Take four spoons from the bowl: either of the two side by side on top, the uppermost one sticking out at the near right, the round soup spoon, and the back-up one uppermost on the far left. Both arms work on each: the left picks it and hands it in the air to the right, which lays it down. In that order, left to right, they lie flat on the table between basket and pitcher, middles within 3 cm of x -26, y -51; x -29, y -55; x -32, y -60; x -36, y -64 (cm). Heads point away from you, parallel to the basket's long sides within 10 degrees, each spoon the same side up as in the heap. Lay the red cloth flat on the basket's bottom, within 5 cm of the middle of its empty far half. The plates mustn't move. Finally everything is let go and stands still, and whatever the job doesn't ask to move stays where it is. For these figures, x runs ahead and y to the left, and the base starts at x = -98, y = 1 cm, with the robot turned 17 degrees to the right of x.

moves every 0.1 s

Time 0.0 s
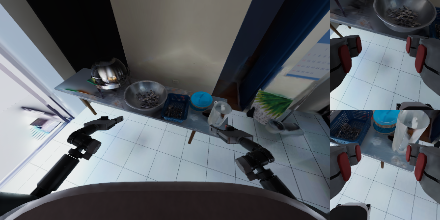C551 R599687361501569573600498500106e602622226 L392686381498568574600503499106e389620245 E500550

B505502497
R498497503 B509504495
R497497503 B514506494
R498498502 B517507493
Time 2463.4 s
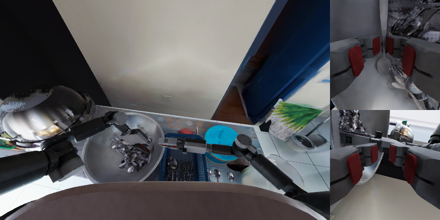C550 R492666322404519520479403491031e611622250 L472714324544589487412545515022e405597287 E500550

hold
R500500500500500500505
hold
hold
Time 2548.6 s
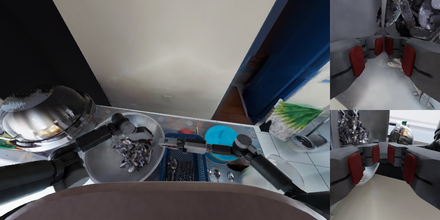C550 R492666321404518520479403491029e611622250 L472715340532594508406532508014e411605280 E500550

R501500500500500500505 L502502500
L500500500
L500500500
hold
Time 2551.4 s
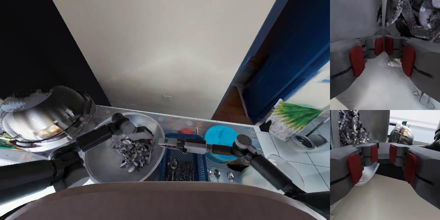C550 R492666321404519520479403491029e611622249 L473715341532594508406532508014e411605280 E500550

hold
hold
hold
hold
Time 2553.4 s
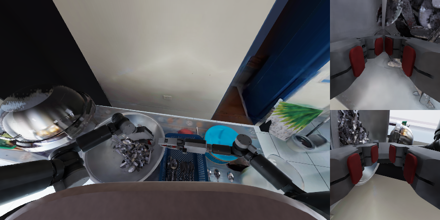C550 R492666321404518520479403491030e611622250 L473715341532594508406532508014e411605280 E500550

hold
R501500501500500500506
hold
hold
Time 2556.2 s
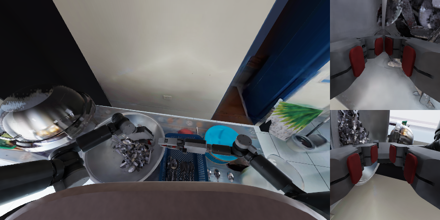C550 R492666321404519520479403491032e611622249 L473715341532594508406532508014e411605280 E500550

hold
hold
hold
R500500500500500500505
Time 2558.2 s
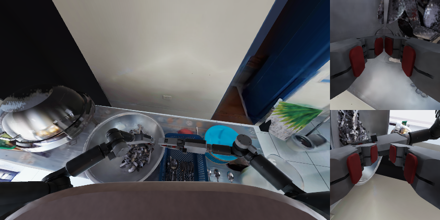C550 R492666321404519520479403491032e611622249 L473714341535590528406534508014e403618263 E500550

hold
hold
R500501500500500500506
hold
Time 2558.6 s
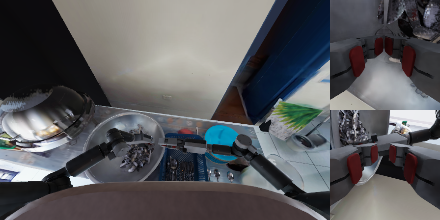C550 R492666321404519520479403491028e611622249 L473714341535590528406534508014e403618263 E500550

hold
hold
hold
hold
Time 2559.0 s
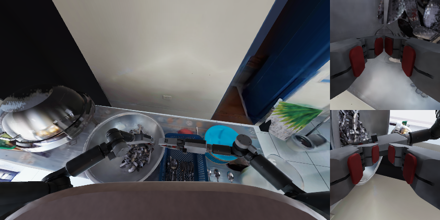C550 R492666321404519520479403491028e611622249 L473714341535590528406534508014e403618263 E500550

hold
hold
hold
hold
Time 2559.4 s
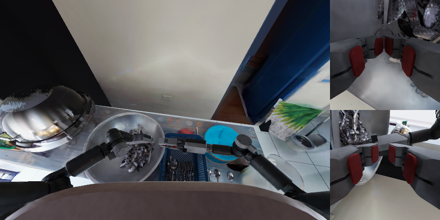C550 R492666321404519520479403491028e611622249 L473714341535590528406534508014e403618263 E500550

R500500500500500500505
hold
hold
R500500500500500500505
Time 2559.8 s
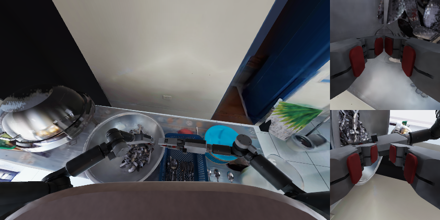C550 R492666321404519520479403491031e611622249 L473714341535590528406534508014e403618263 E500550

hold
hold
R500500500500500500507
hold
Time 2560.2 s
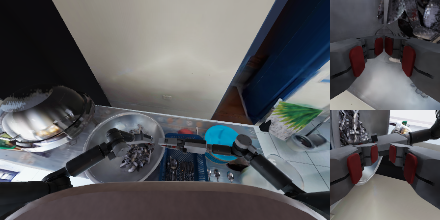C550 R492666321404519520479403491028e611622249 L473714341535590528406534508014e403618263 E500550

L500501500501500501500
R500500500500500500505
L500501499
L500501501
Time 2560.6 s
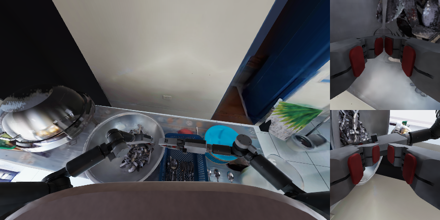C550 R492666321404519520479403491024e611622249 L472714342534590528406533508014e403619263 E500550

R500500500500500500506 L500502501
hold
L500500500
R500500500500500500505
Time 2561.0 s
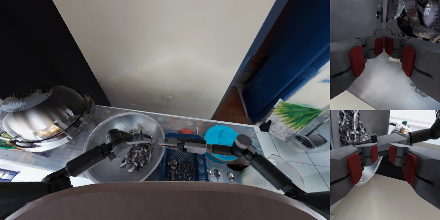C550 R492666321404519520479403491032e611622249 L473714342534589528406533509014e403619263 E500550

hold
hold
hold
hold
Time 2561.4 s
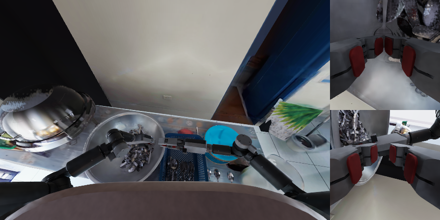C550 R492666321404519520479403491031e611622249 L473714342534589528406533509014e403619263 E500550

hold
hold
R500500500500500500506
hold
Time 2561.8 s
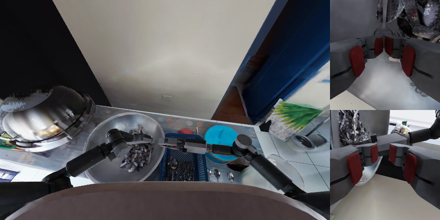C550 R492666321404519520479403491031e611622249 L473714342534589528406533509014e403619263 E500550

hold
R500501500500500500505
hold
hold
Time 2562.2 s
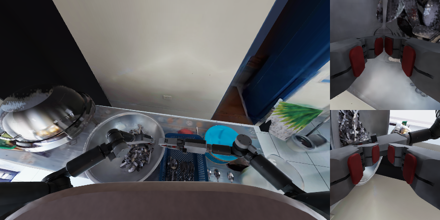C550 R492666321404519520479403491028e610622249 L473714342534589528406533509014e403619263 E500550

R500500500500500500505
hold
hold
hold
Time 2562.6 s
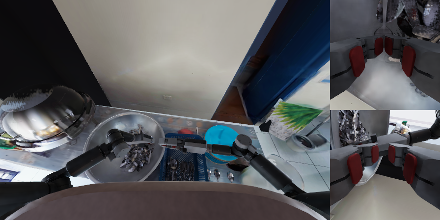C550 R492666321404519520479403491030e610622249 L473714342534589528406533509014e403619263 E500550

R500500500500500500505
hold
hold
R500500500500500500506
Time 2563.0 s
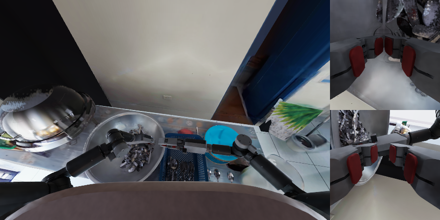C550 R492666321404519520479403491032e610622249 L473714342534589529406533509014e403619263 E500550

hold
hold
R500500500500500500505
hold
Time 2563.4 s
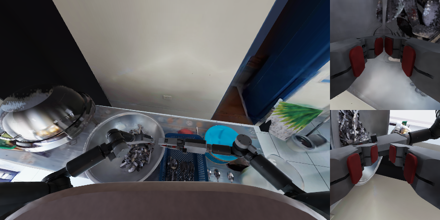C550 R492666321404519520479403491029e610622250 L473714342534589529406533509014e403619263 E500550

hold
hold
hold
hold
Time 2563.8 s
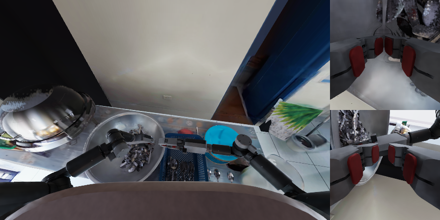C550 R492666321404519520479403491027e610622250 L473714342534589529406533509014e403619263 E500550

hold
R500501500500500500505
hold
hold
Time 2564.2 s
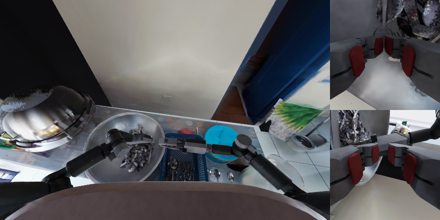C550 R492666321404519520479403491029e610622250 L473714342534589529406533509014e403619263 E500550

R500500500500500500506
hold
hold
R500500500500500500505
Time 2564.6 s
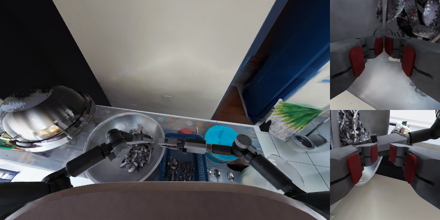C550 R492666321404519520479403491032e610622250 L473714342534589529406533509014e403619263 E500550

hold
hold
hold
hold
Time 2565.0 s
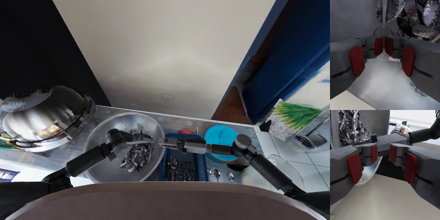C550 R492666321404519520479403491031e610622250 L473714342534589529406533509014e403619263 E500550

hold
hold
R500500500500500500506
hold
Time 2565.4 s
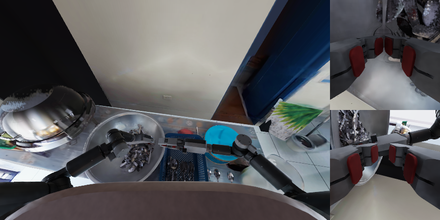C550 R492666321404519520479403491028e610622250 L473714342534589529406533509014e403619263 E500550

hold
R501500500500500500506 L501502500499500499500
L501503501
L500501501
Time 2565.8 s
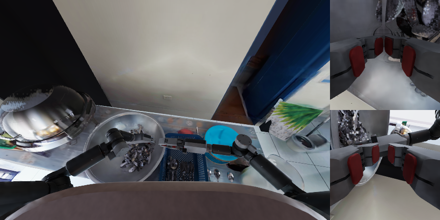C550 R492666321404519520479403491025e610622250 L473714342535589528406534509014e403618263 E500550

L502503500
hold
L500500501
L499499501
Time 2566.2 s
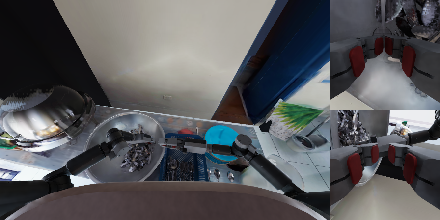C550 R492666321404519520479403491030e610622250 L473715343535589528406534508014e403618264 E500550

L499499501
L500500502
L500500502
R500500500500500500506
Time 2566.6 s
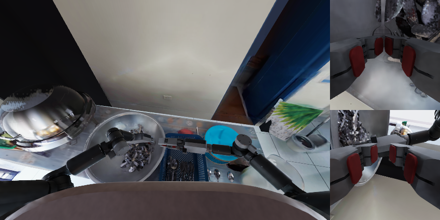C550 R492666321404519520479403491032e610622250 L473715343535589528406534508014e403618264 E500550

L500500502
L500500502
L500500502
L499500502
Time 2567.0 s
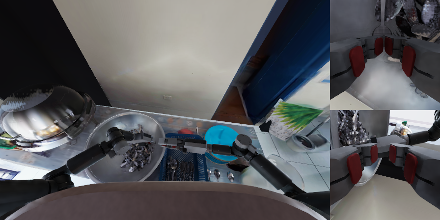C550 R492666321404519520479403491032e610622250 L473715343535590527406534508014e403618264 E500550

hold
L499500502
R500501500500500500505 L500501502
L501502502
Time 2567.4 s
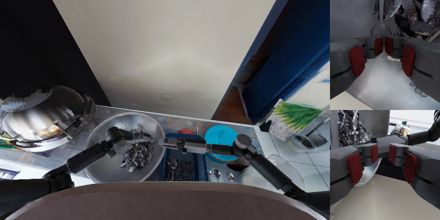C550 R492666321404519520479403491027e610622250 L472715344535590528406534508014e403617265 E500550

L501503503
R500500499500500500507 L501502502
L500500502
hold
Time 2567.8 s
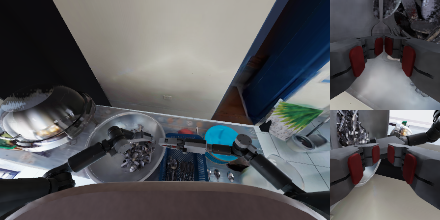C550 R492666321404518520479403491028e610622250 L473715345535589528406534508014e404617266 E500550

R500500500500500500506
hold
hold
hold
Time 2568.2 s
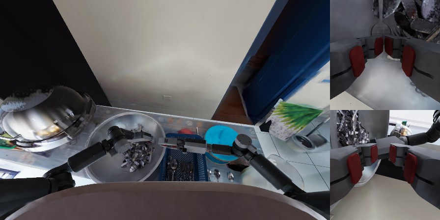C550 R492666321404518520479403491033e610622250 L473715345535589528406534508014e404617266 E500550

hold
hold
hold
hold
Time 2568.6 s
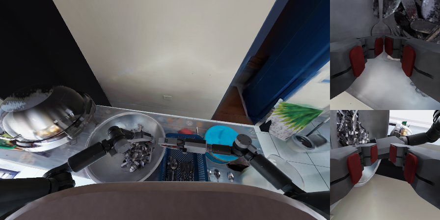C550 R492666321404518520479403491033e610622250 L473715345535589528406534508014e404617266 E500550

hold
hold
hold
hold
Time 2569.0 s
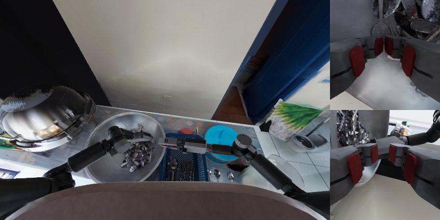C550 R492666321404518520479403491031e610622250 L473715345535589528406534508014e404617266 E500550

hold
R500500500500500500506
hold
hold
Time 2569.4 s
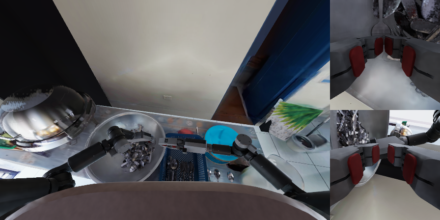C550 R492666321404518520479403491024e610622250 L473715345535589528406534508014e404617266 E500550

R501500500500500500506
hold
hold
hold
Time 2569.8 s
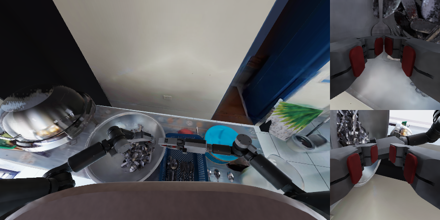C550 R492666321404518520479403491032e610622250 L473715345535589528406534508014e404617266 E500550

hold
hold
hold
hold
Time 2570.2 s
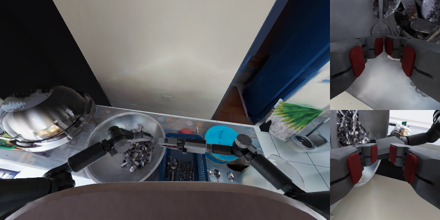C550 R492666321404518520479403491031e610622250 L473715345535589528406534508014e404617266 E500550

hold
hold
R500500500500500500506
hold
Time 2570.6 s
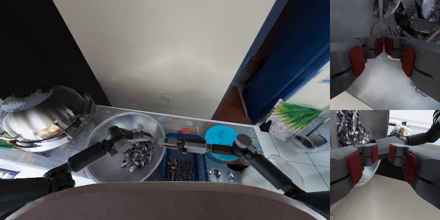C550 R492666321404518520479403491028e610622250 L473715345535589528406534508014e404617266 E500550

hold
R500501500500501500506
hold
hold
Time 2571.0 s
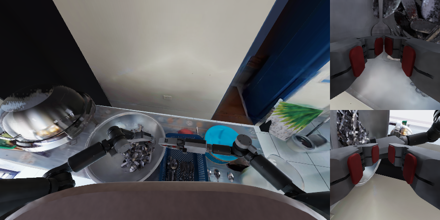C550 R492666322404518520479403491028e610622249 L473715345535589528406534508014e404617266 E500550

hold
hold
hold
hold
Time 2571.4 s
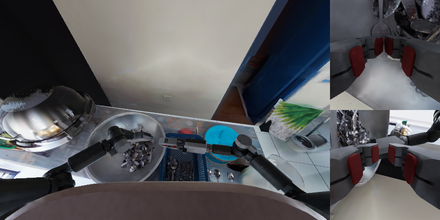C550 R492666321404518520479403491030e610622249 L473715345535589528406534508014e404617266 E500550

R500500500500500500506
hold
hold
R501500500500500500505
